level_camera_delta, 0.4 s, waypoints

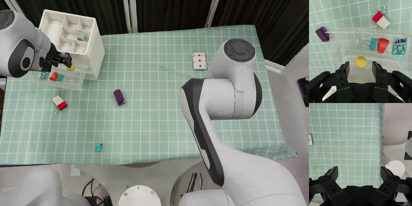R 191 854 339, -1 100 3, 2 3 -100, 85. L -340 942 523, 18 97 13, -98 16 14, 46. Camera 1161, 1 93 36, 100 -1 0

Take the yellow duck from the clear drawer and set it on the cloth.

L509503514498505512501
